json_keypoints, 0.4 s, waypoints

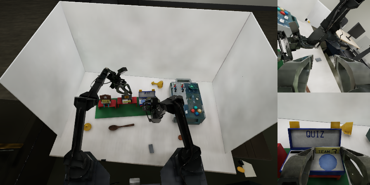R 467 -145 65, 96 1 -27, 1 -100 0, 55. L 396 19 247, -71 -68 -20, -62 46 64, 42. Camera -167 -8 1059, 57 -4 -82, -6 -100 1
{"right": {"points": [351.6, -146.5, 96.7, 466.9, -107.7, 64.8, 467.7, -182.9, 64.8]}, "left": {"points": [480.9, 100.9, 271.3, 377.0, 33.5, 267.0, 415.3, 5.2, 227.7]}}

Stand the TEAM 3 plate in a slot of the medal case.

{"right": {"points": [351.6, -146.7, 96.6, 466.8, -102.4, 64.7, 467.7, -188.5, 64.6]}, "left": {"points": [481.0, 100.8, 271.2, 376.9, 33.5, 267.1, 415.4, 5.1, 227.5]}}
